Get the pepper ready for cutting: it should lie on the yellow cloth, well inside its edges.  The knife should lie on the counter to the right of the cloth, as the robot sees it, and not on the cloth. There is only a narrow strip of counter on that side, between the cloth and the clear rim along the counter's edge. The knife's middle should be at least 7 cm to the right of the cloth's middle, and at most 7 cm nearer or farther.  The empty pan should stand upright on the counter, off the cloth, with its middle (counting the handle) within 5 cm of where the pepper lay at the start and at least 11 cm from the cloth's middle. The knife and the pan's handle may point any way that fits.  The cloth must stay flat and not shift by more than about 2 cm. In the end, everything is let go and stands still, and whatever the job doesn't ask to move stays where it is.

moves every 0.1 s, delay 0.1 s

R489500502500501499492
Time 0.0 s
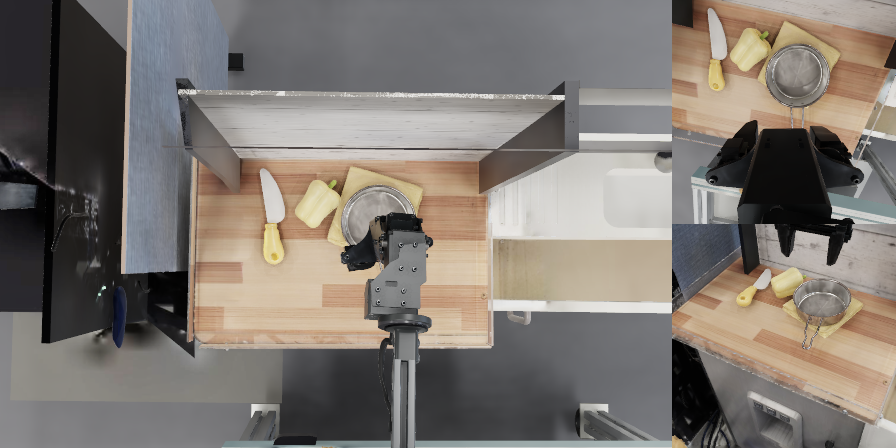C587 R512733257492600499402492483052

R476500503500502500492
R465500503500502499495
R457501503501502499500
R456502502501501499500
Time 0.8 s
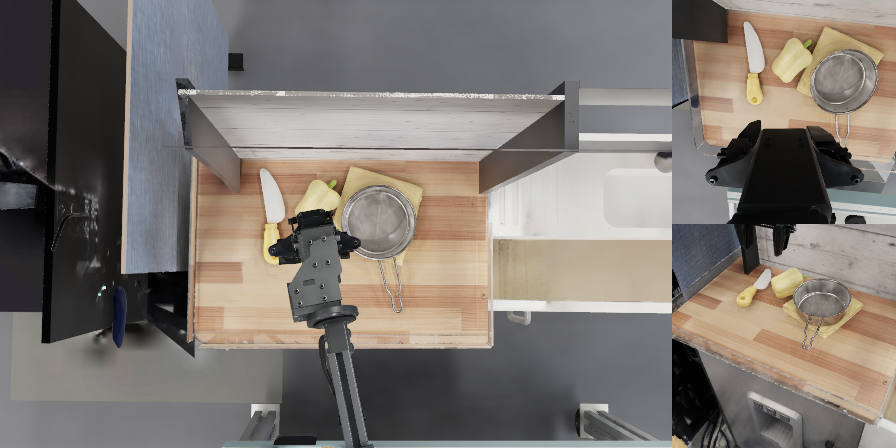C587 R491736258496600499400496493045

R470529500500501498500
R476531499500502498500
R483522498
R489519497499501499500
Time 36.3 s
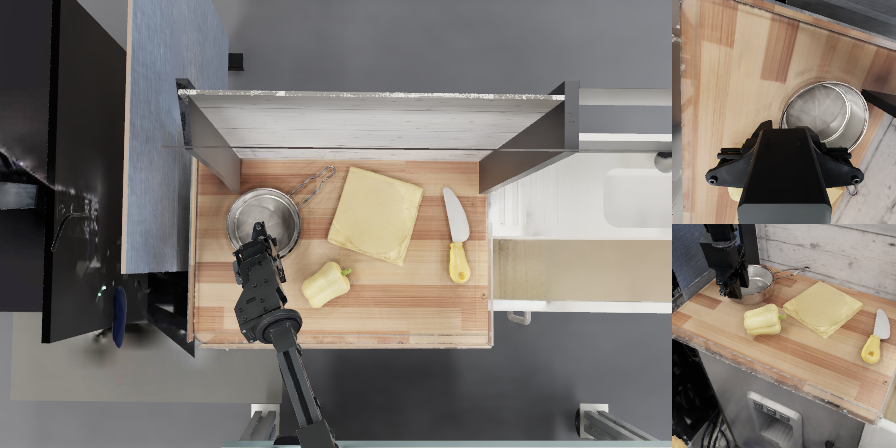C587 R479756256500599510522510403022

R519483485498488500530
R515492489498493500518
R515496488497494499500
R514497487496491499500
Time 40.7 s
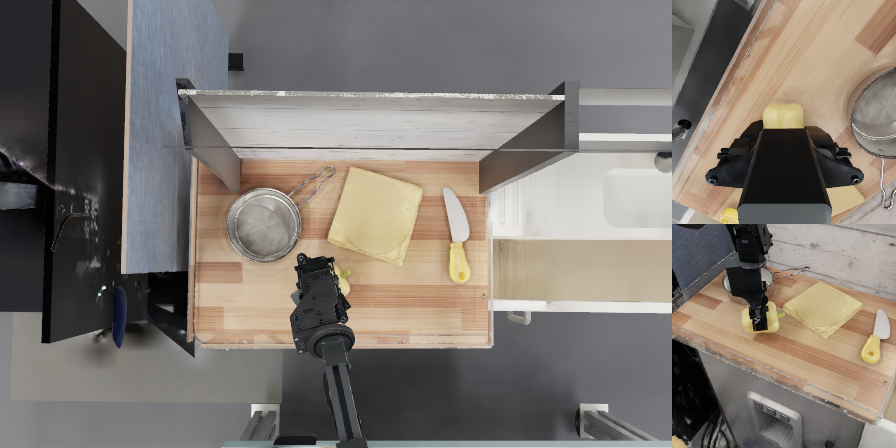C587 R496759246502600497555496417041

R500490502
R500496500
R500497500
R500497500
R500497500
R500497500
R500497500
R500497500
R500497500
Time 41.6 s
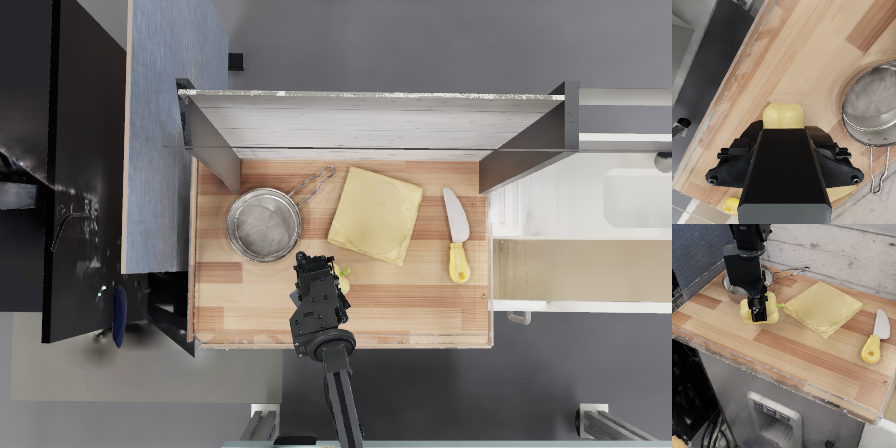C587 R496755247502600498555498417041

hold
hold
hold
R505496506
R510492513
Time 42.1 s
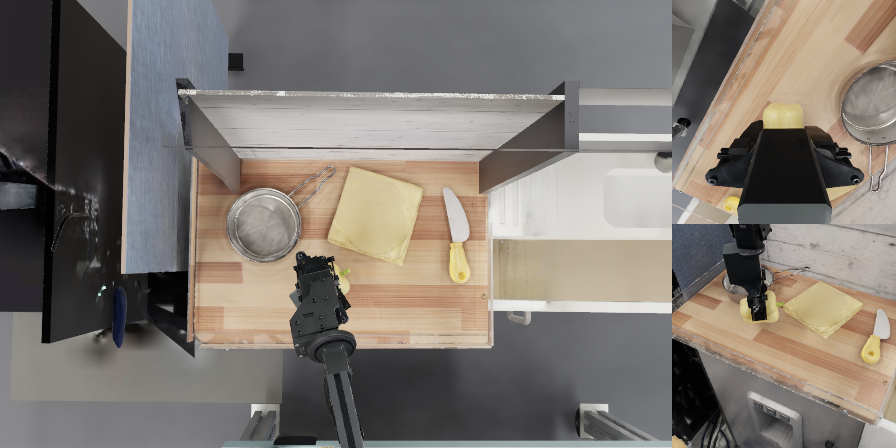C587 R496755247502600498556498417041

R517495523
R522500528
R524504528
R524510526
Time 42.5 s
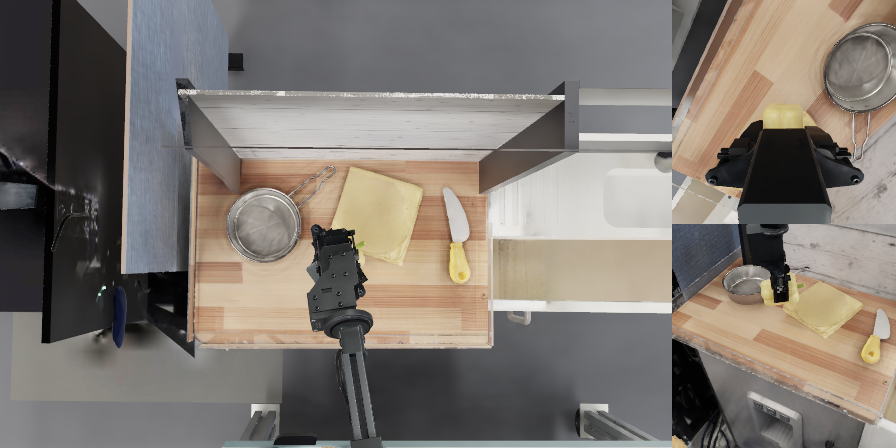C587 R502750257501600501556500417041

R522512524
R519513520
R516512515
R510509510
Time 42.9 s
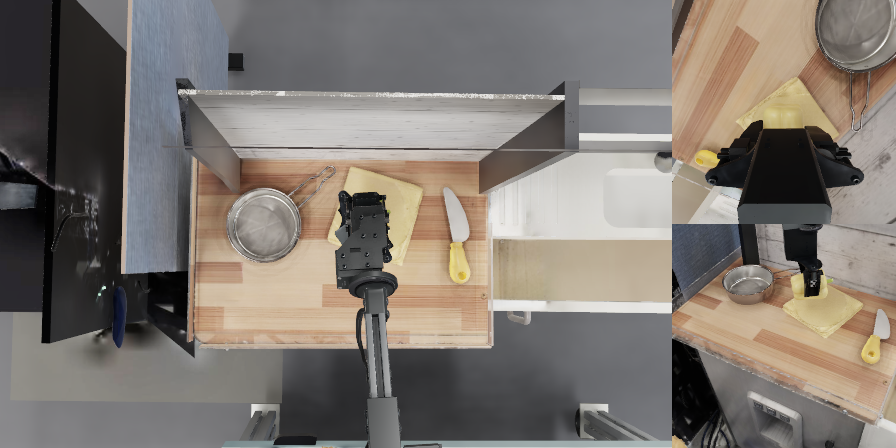C587 R509752265502600501556500417041

R506512505
R503514503
R502515502
R502513503
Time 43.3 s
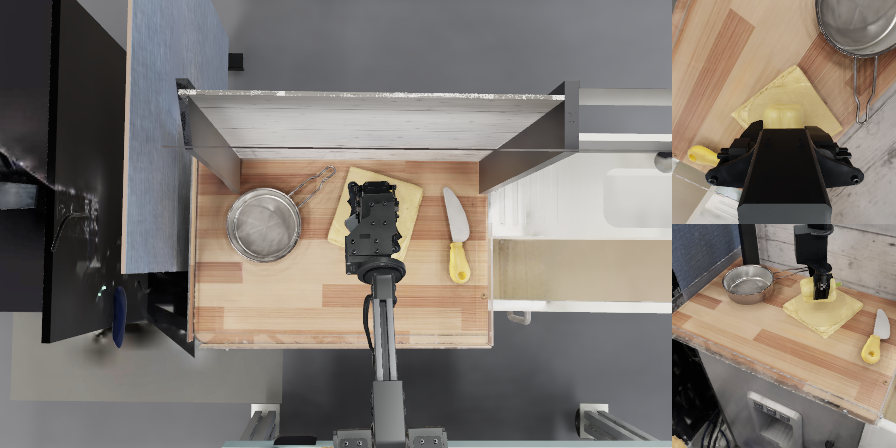C587 R512755268502600499555498417041

R502512504
R502511503
R501512502
R501510503
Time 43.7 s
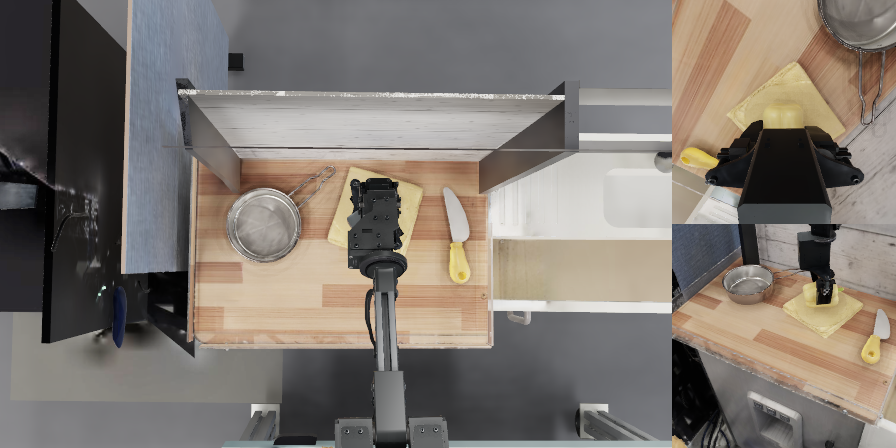C587 R513758269502600499555498417041

R500508501500500501514
R500506501500501501512
R500505500500501500511
R500504499
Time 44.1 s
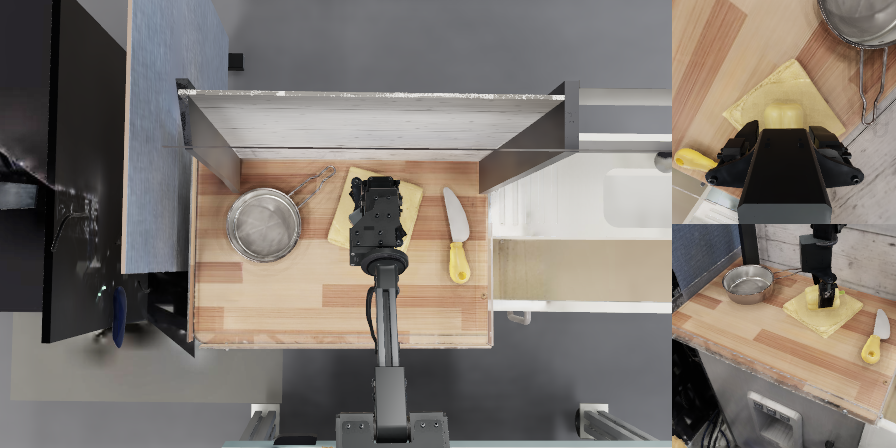C587 R513759270501600499555499417050

R499505499
R499504500
R499504500
R499505499
R499505499
R499504499
R499504499
R499504500
R499504500
R499505499
R499505499
R499504499
R499504499
R499504500
R499504500
R499505499
R500492499
R500480498
R492467497
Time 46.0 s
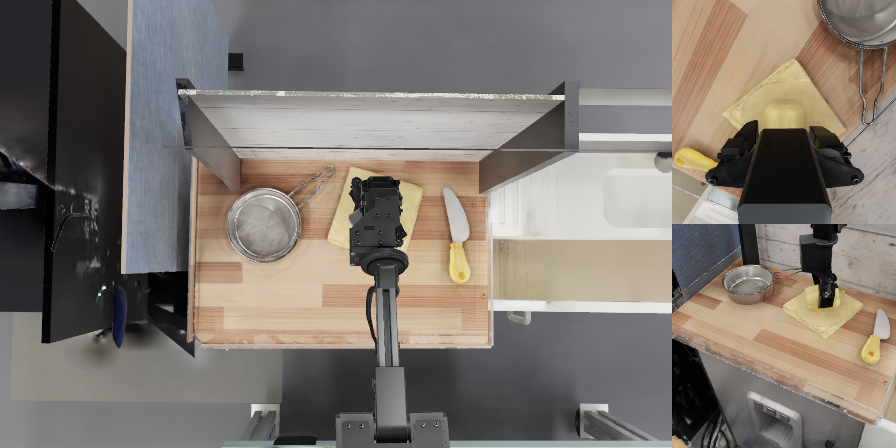C587 R513758269501600498555498417051

R484456497
R475464496
R470476495
R469486494
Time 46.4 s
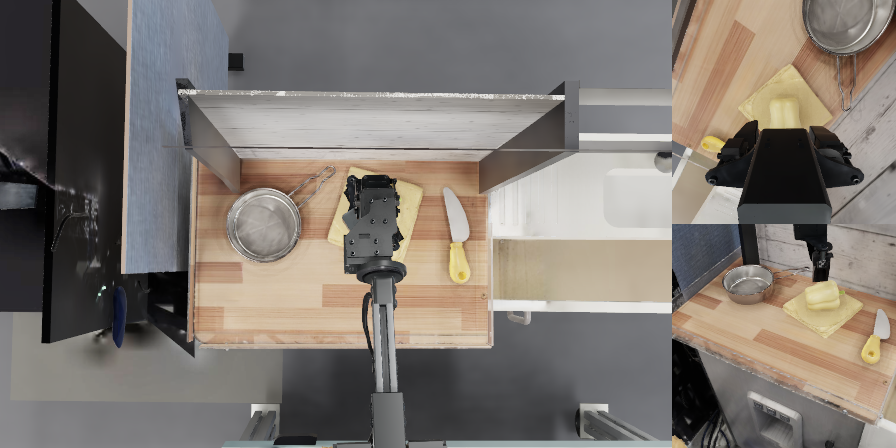C587 R509745268501600499552498415051

R473489494
R482493496
R485494497
R486494497
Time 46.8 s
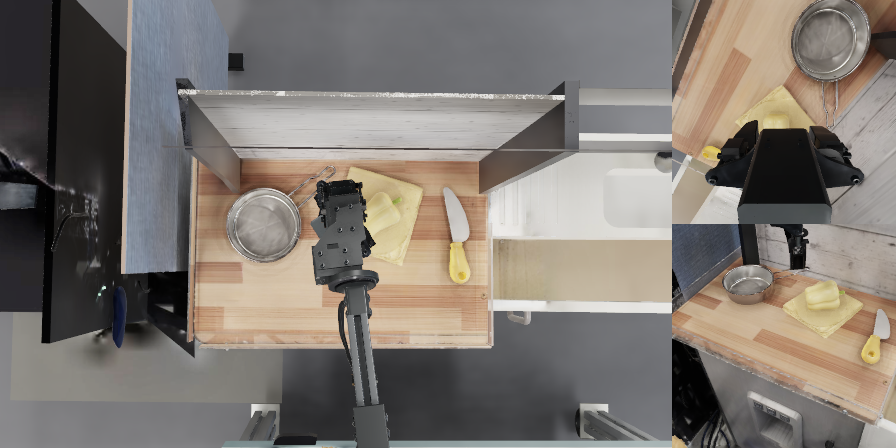C587 R502741267501600499553499416051

R486495497
R487496497
R488496497
R489496497
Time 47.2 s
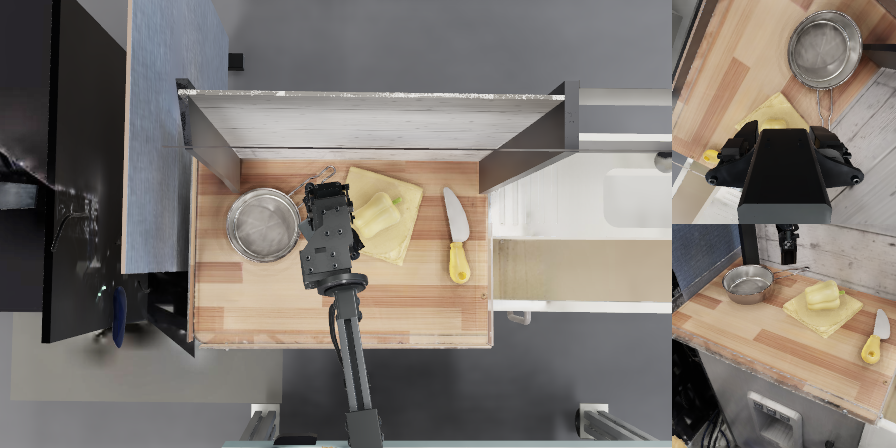C587 R499739266501600499553499415051

R489495497
R490496497
R492498498
R494499499
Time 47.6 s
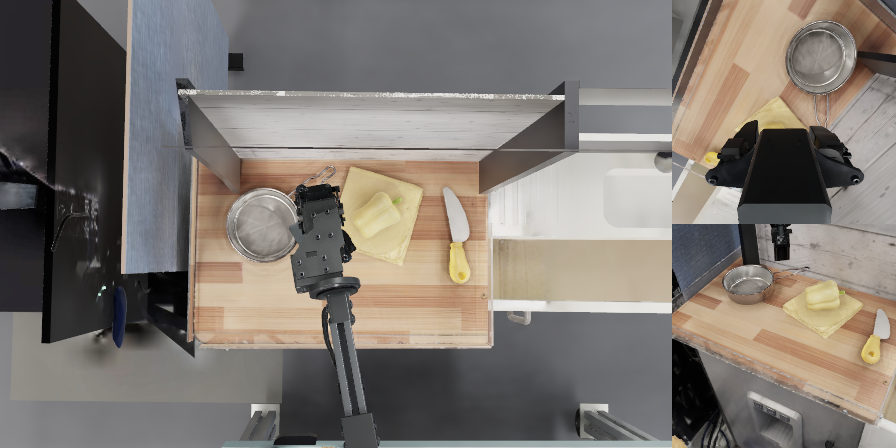C587 R496738265501600499554499416051

R496500499
R496500499
R496500499
R496500499
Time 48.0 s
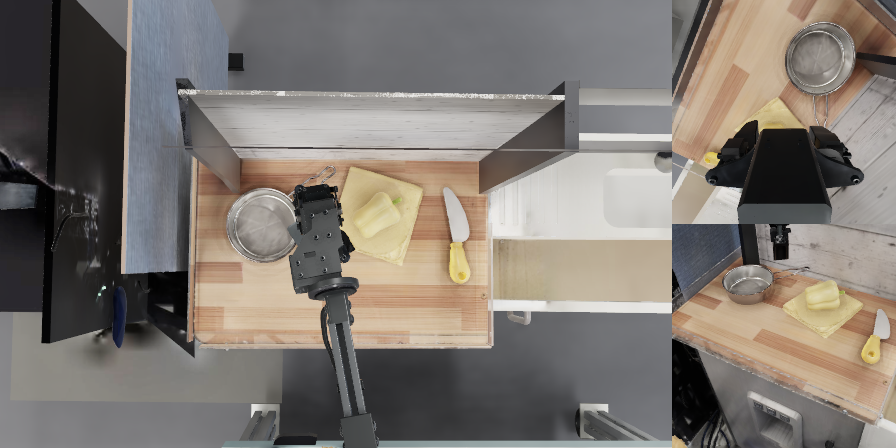C587 R496738265501600499554499416051

R496501499
R496500499
R496500499
R496500499
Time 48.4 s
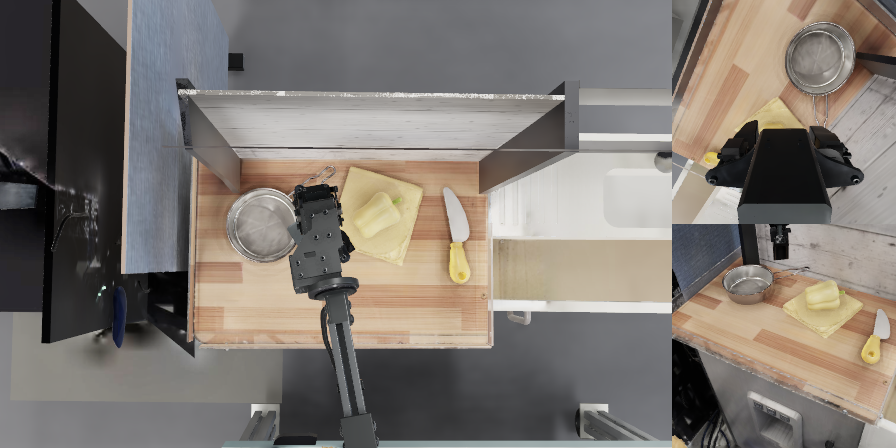C587 R496738265501600499554499416051

R496501499
R496500499
R496500499
R496500499
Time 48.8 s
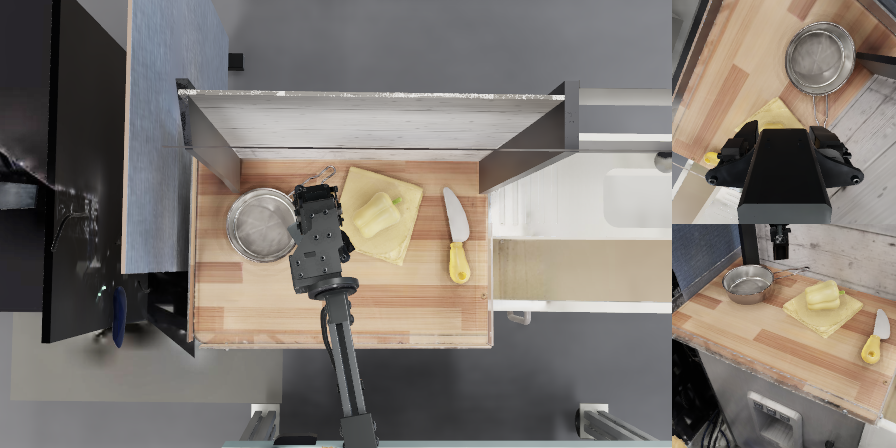C587 R496738265501600499554499416051

R496501499
R496500499
R496500499
R496500499
R496501499
R496500499
R496500499
R496500499
R496501499
done
